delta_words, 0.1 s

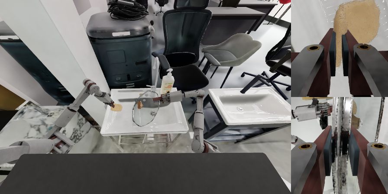R 75 595 441, -96 27 -1, 27 96 2, 14. L -273 697 455, 16 98 15, 95 -12 -28, 6. Base. Head 0 52. Camera 778, 0 78 62, 100 0 0

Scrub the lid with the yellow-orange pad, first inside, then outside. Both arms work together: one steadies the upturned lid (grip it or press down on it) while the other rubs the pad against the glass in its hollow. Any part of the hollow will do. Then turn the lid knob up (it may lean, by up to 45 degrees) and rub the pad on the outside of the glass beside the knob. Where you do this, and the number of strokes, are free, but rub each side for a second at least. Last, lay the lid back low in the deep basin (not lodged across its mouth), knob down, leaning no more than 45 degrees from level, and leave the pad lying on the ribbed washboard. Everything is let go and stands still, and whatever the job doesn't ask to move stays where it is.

R left 5 down 39 away 3 tipleft 8 close 14 L right 8 down 9 tipnear 1 ccw 2 tipright 5 close 6 B500500500 E500500
